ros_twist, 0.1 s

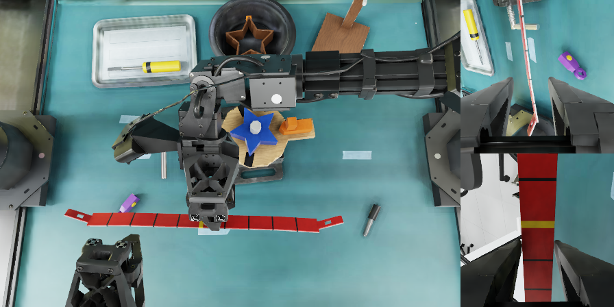R -117 32 180, -69 1 -73, 73 -3 -69, 26. L -165 137 216, 61 -5 -79, -79 9 -61, 30. Camera -139 0 674, 23 2 -97, 0 -100 -2

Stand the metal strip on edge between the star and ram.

right_twist: {linear: {x: 0.006, y: 0.003, z: 0.001}, angular: {x: -0.01, y: -0.02, z: 0.02}}
right_gripper: {position: 0.000}
left_twist: {linear: {x: -0.008, y: -0.043, z: -0.006}, angular: {x: 0.03, y: -0.19, z: 0.08}}
left_gripper: {position: 0.030}
